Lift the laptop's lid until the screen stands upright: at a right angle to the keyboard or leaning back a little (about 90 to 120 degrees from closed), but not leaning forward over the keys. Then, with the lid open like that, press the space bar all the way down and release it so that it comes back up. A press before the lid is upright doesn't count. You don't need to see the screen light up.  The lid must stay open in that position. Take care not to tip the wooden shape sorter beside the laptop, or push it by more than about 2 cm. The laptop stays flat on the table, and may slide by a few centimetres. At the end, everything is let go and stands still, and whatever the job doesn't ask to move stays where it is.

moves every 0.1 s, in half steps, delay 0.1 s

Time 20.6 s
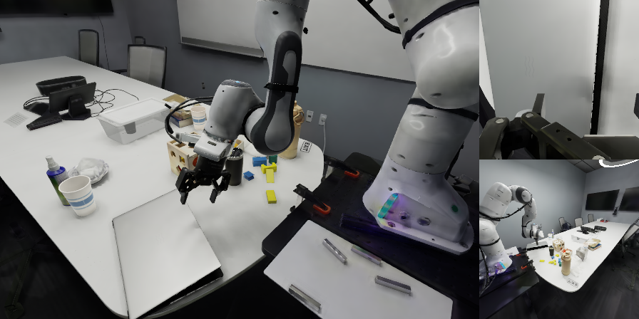C533 R471627375467593481580538546088e546477398

hold
hold
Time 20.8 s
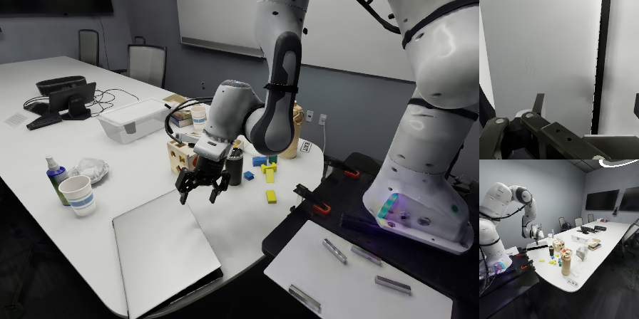C533 R471627375467593481580538546088e546477398

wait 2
R489526494
R478552488
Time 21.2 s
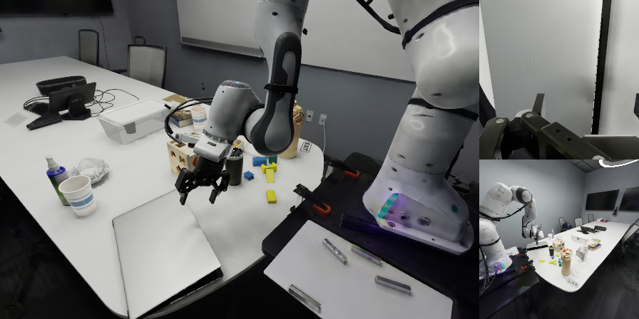C533 R471627375467592481580538546088e545478398

R468574483
R459588477
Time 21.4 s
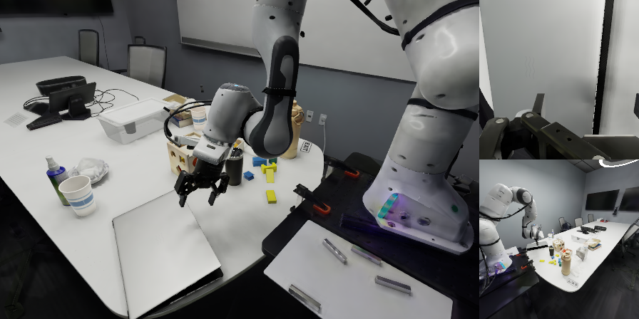C533 R469632373467593481579538548088e541482396

R453594474
R462570484
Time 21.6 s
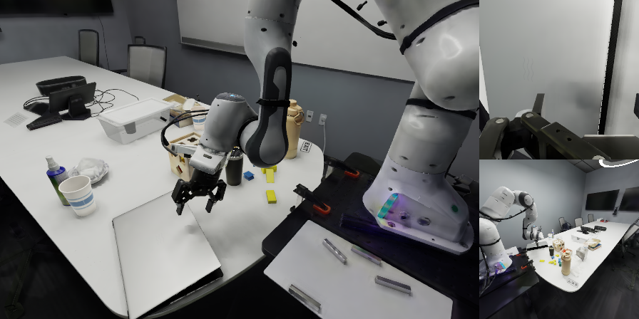C533 R467637372468593481579538548088e537486394

R465560490
R468550495
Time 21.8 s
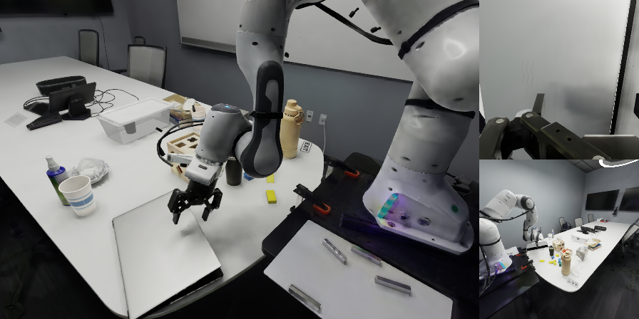C533 R464642370468593480579538548088e533491393

R472538500500506500500
R474532498500506500500
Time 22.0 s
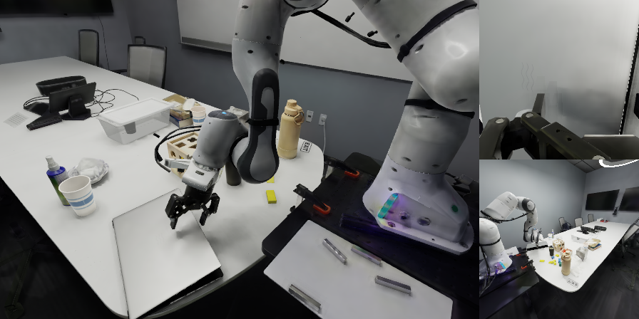C533 R462645369468593481579538548088e531494393

R476518496
R477510494
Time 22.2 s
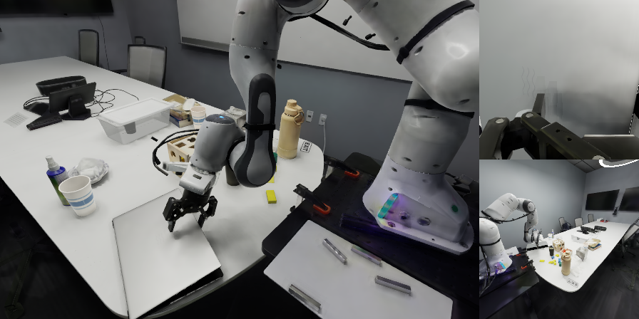C533 R461647369467592481579538548088e530496392

R480490497
R486476498500506498500
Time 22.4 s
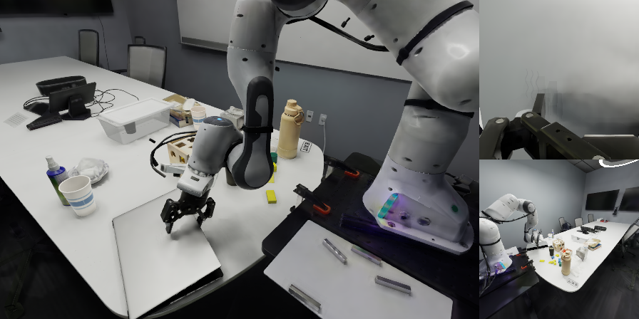C533 R459647368467592481579539548088e530496392

R485448496498506500500
R481422491498506500500
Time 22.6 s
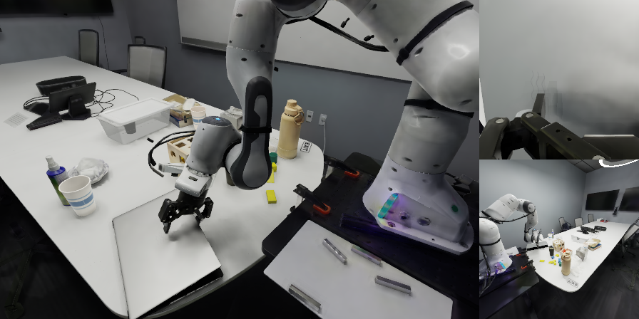C533 R458646368466592481579539548088e530496392

R465384480496506501500
R448350472495506503500
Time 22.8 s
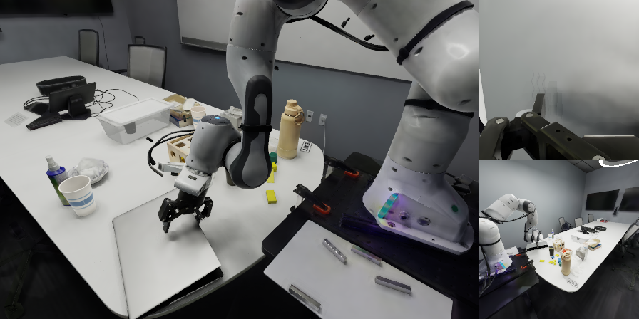C533 R458644368467592480579538548088e531494393

R451366474497506504500
R435356463497504506500
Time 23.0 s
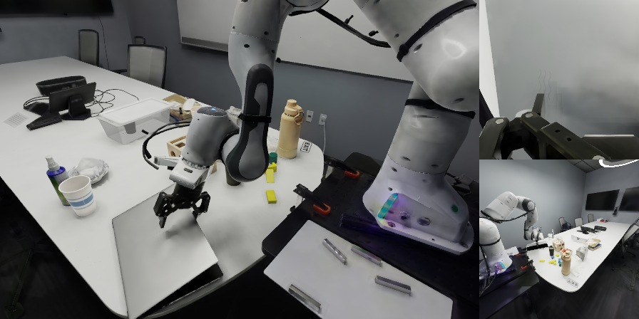C533 R455636367466592480579539547088e534489394

R422356453497504506500
R402354442495506507500
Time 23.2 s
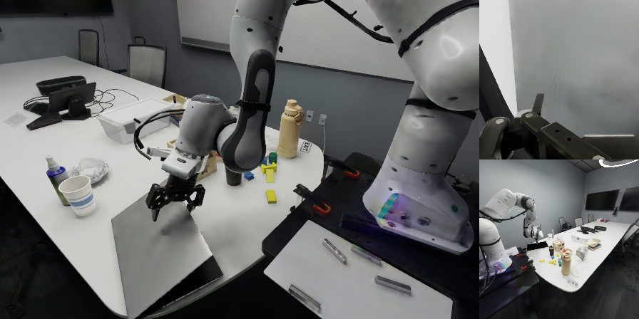C533 R452629365466592480579539548088e537485394

R419384451495506507500
R409392445495506505500
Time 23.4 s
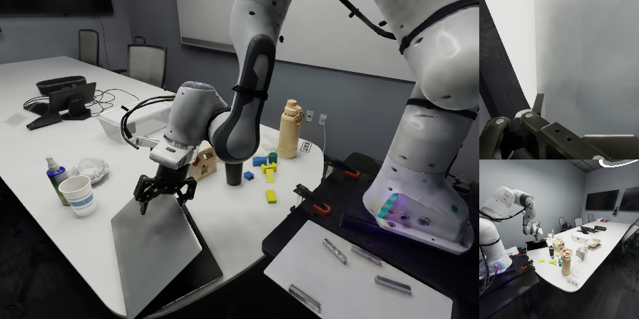C533 R445619361464591479577542547088e540482393

R415414448495506503500
R413422448493508503500
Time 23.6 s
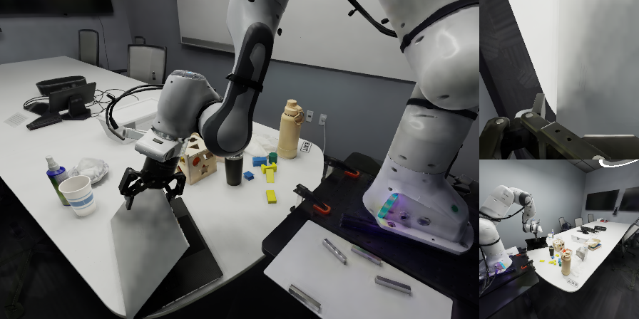C533 R440614358462590479577543548088e540480392

R413430448493508503500
R435450461494508501500
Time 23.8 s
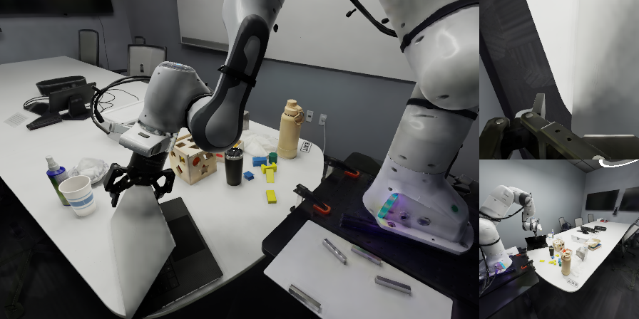C533 R434609354461589478576545547088e540480391

R432458459494506499500
R424462456494506499500
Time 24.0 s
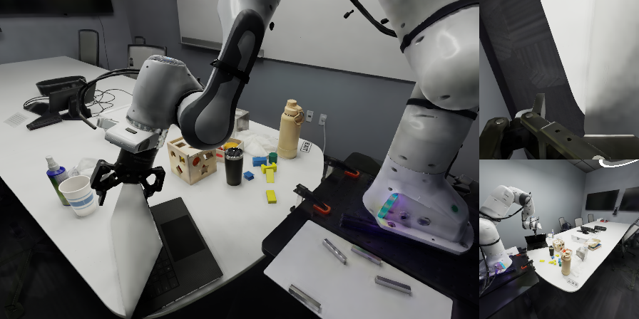C533 R430607352460589478576545547088e539480391

R416462452494506501500
R405466445494508501500
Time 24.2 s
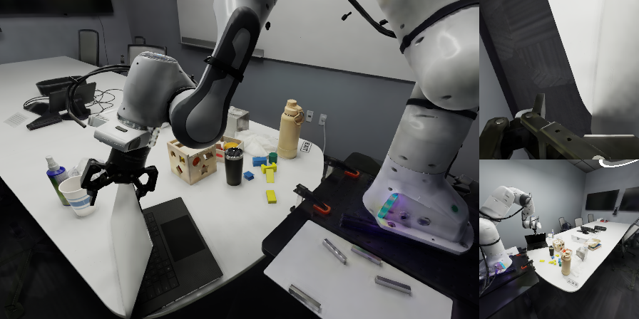C533 R424604349460589478575546547088e537482389

R400472442491508503500
R402476444491508503500
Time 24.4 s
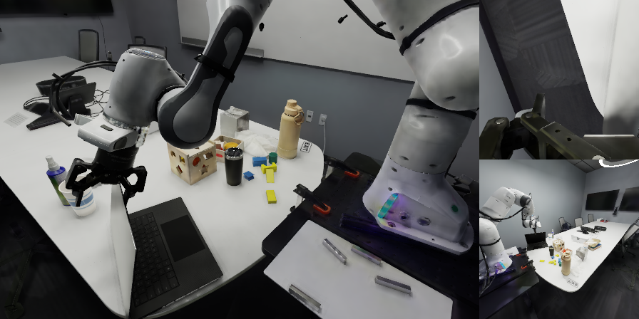C533 R418602345459588478575547547088e535484387

R400486444491506503500
R400492444492508501500
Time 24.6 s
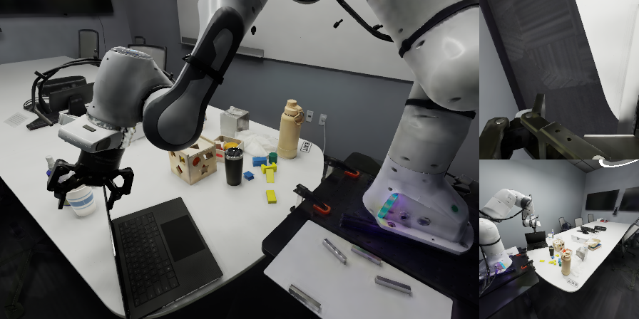C533 R414602343458588477574548547088e533486386

R422496457492508499500
R431498463494508499500
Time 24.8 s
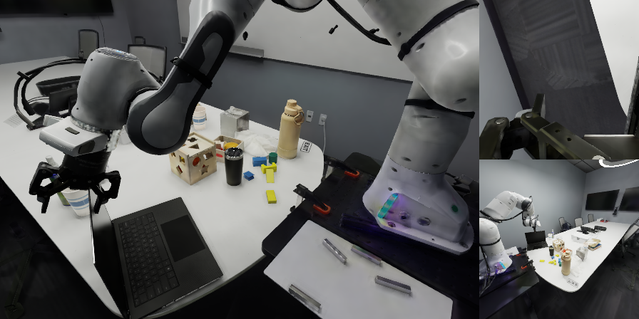C533 R408601339457587476574549546088e530490384

R438502468494508499500
R449502476494508499500
